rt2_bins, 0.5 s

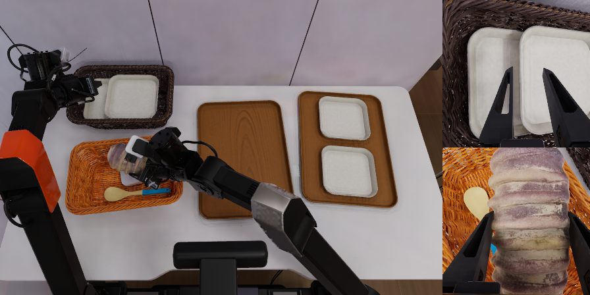R 314 199 132, 33 76 -57, 93 -36 6, 63. L 546 344 142, 70 -25 -67, -2 -94 33, 27. Camera -1 3 860, 44 -1 -90, -1 -100 1

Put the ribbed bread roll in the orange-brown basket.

0 128 129 126 128 128 128 195 129 128 127 128 128 128 183
